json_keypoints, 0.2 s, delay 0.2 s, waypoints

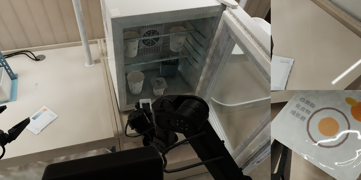R 418 -149 39, 86 -10 -50, -11 -99 0, 56. L 344 256 260, 78 -59 -20, -60 -80 0, 91. Camera -50 -19 731, 66 -14 -74, -20 -98 0
{"right": {"points": [314.2, -136.9, 98.4, 422.0, -111.0, 39.1, 413.4, -186.1, 38.7]}, "left": {"points": [250.0, 326.1, 284.5, 310.7, 211.3, 260.3, 377.1, 299.9, 259.8]}}

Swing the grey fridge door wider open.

{"right": {"points": [314.6, -136.7, 99.1, 423.6, -96.7, 38.8, 411.9, -200.4, 39.0]}, "left": {"points": [249.4, 325.5, 284.2, 310.9, 210.9, 260.2, 377.0, 300.4, 259.8]}}
